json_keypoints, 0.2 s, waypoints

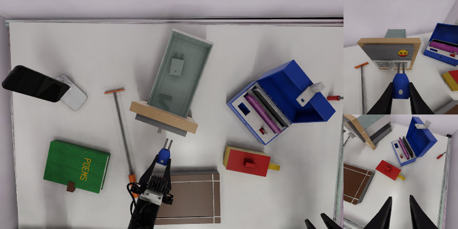R 253 -323 197, 63 23 -74, 34 -94 0, 36. L 375 43 141, 85 -29 -44, -33 -95 -1, 31. Camera 537 8 599, -8 2 -100, 0 -100 -2
{"right": {"points": [177.4, -350.9, 286.0, 243.2, -297.0, 196.9, 262.2, -349.3, 196.6]}, "left": {"points": [273.4, 77.6, 194.0, 367.1, 19.1, 140.6, 383.7, 67.3, 141.3]}}

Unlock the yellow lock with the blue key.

{"right": {"points": [177.3, -350.8, 286.1, 243.0, -296.6, 197.0, 262.3, -349.6, 196.8]}, "left": {"points": [278.8, 72.4, 200.5, 373.8, 17.5, 148.1, 387.3, 54.9, 148.4]}}
